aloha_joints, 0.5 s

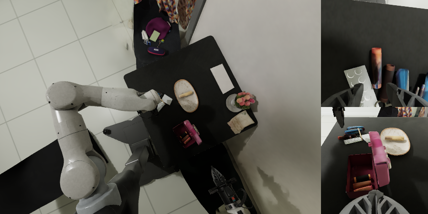R joints -52 -53 65 -80 14 16 84, 455 -98 206, 0 87 -50, 100 0 0, 0. L joints 4 -3 18 -112 37 -51 -55, 304 354 84, 0 -1 -100, -11 99 -1, 26. Camera 316 275 940, 4 6 -100, 91 -42 1
[0.067, -0.058, 0.307, -1.962, 0.645, -0.886, -0.967, 0.31, -0.910, -0.924, 1.134, -1.389, 0.248, 0.287, 1.469, 0.00]

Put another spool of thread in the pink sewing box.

[0.102, -0.046, 0.336, -1.973, 0.722, -0.853, -0.906, 0.30, -0.910, -0.924, 1.134, -1.389, 0.248, 0.287, 1.469, 0.00]
